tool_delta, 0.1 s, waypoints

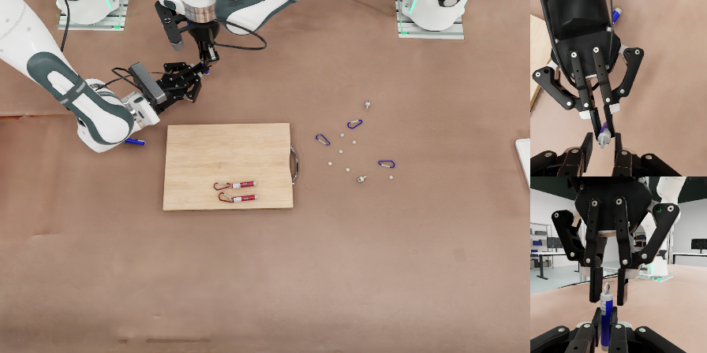R -161 939 619, 78 -1 62, 62 1 -78, 13. L -150 911 625, -9 99 -4, -39 0 92, 27. Camera 1030, 0 95 32, 100 0 0

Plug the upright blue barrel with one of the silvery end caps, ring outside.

R496500500501499500487 L503500477500500500499
